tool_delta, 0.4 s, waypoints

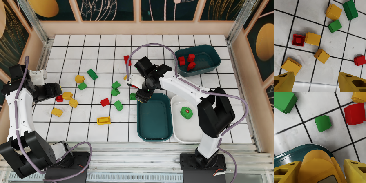R 17 849 461, -27 94 20, 37 -9 92, 50. L -391 794 433, 14 88 46, 95 -25 20, 53. Camera 964, -1 88 48, 100 1 0

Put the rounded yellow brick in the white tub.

R348470432486493526459 L500500500500500500501
